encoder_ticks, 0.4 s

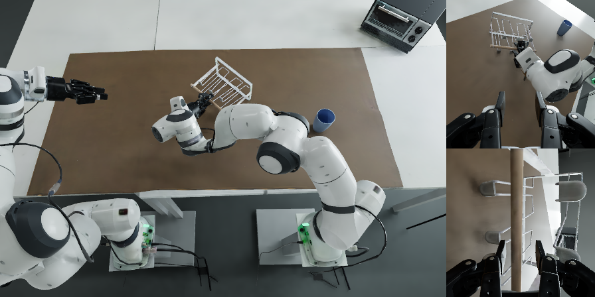R joints 44 50 20 -78 -81 90 42, 566 64 64, 73 -56 -39, 26 -29 92, 39. L joints 2 -33 21 -136 -44 97 80, 403 419 338, 28 -76 -58, -79 -53 31, 39. Camera -149 -3 1074, 41 1 -91, -1 -100 -1
2545,2613,2275,1166,1122,3073,2528,39,2074,1668,2291,502,1548,3157,2960,39

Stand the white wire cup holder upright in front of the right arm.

2542,2616,2278,1164,1114,3081,2540,39,2074,1668,2291,502,1548,3157,2960,39
